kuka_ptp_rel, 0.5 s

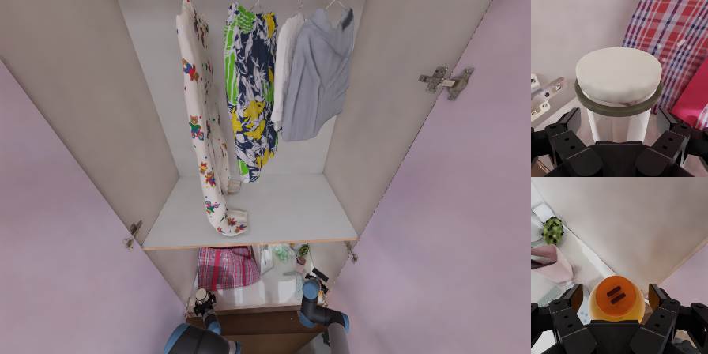R joints -200 -77 107 -153 -105 21, 637 -405 278, 42 -43 -80, -71 -70 0, 73. L joints -196 -36 116 -226 -48 -25, 677 368 33, 77 48 -42, 53 -85 0, 85. Camera 174 -32 1463, 80 -6 -60, -6 -100 1

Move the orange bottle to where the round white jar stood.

R: PTP_REL {A1 0.69, A2 -2.71, A3 0.21, A4 2.64, A5 -0.39, A6 0.59}
R: GRIP(84.7)
L: PTP_REL {A1 -1.49, A2 -3.08, A3 3.31, A4 0.72, A5 1.14, A6 -1.30}
L: GRIP(85.0)
